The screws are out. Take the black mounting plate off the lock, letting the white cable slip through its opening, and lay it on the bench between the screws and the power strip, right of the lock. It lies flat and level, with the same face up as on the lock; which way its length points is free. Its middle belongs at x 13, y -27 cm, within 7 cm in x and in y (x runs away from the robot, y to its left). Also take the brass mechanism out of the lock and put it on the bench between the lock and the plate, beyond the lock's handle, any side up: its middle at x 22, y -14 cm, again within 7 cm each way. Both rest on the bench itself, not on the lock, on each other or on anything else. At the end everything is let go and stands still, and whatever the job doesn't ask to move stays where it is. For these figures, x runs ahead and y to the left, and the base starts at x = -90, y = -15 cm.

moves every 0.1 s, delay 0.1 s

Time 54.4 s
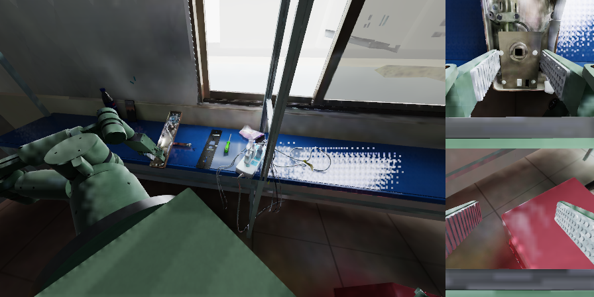C540 R686689265552570549568501427085e592637165 L415634395509592539599498483051e352570313 E546540

L499502500
L500500500
hold
hold
hold
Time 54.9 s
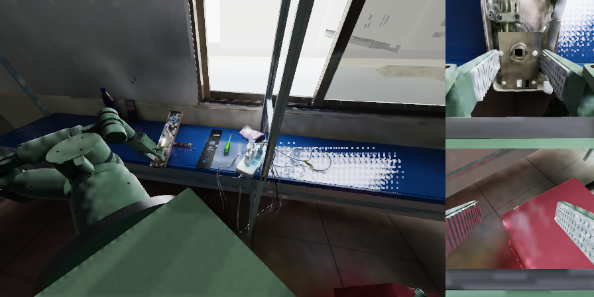C539 R685689263552570548568501426085e590637164 L415634395509592539598498482051e351569314 E546540

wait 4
L500500500500500500496
L501500500
hold
L501501500
hold
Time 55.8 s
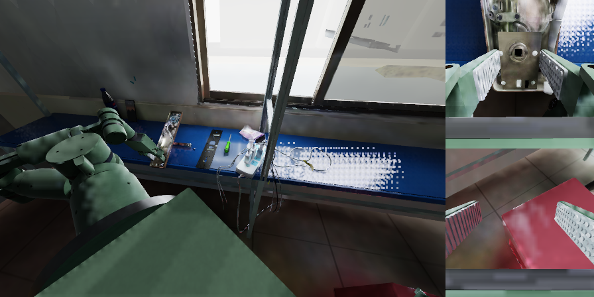C540 R686689264552570549568501427085e592637165 L415634395508592539599498483049e352568313 E546540

L500501501
Le499493499
L501501500e499492498
hold
L500501500
